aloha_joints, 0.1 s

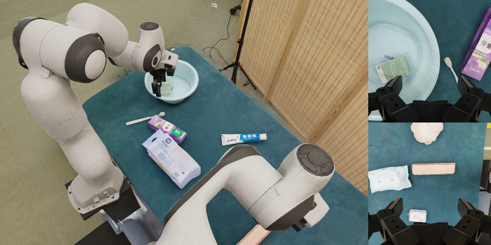R joints 0 -40 1 -152 0 113 45, 337 -243 322, 2 -1 -100, -100 -2 -2, 85. L joints 0 0 25 -146 -7 145 34, 409 435 136, 2 -7 -100, -74 -67 3, 85. Camera 16 -269 1109, 32 43 -85, 80 -60 0
[0.001, -0.003, 0.441, -2.552, -0.124, 2.535, 0.600, 1.00, 0.008, -0.705, 0.012, -2.659, 0.001, 1.972, 0.786, 1.00]

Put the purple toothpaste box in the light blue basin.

[-0.006, -0.141, 0.424, -2.709, -0.041, 2.582, 0.681, 1.00, 0.008, -0.705, 0.012, -2.659, 0.001, 1.972, 0.786, 1.00]
